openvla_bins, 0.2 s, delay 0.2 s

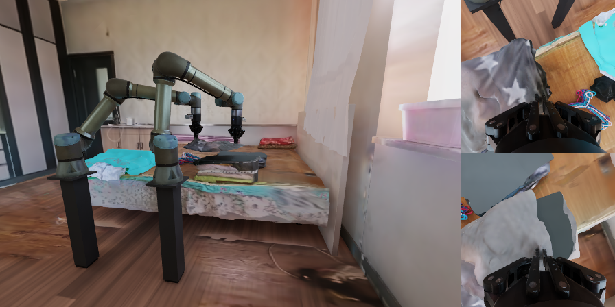R 38 -85 1343, -2 98 18, 80 12 -59, 9. L -263 -128 1467, -3 98 20, -80 -15 58, 9. Camera 438, 0 -98 -18

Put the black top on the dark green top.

137 129 126 128 128 128 0 137 129 126 127 129 127 0
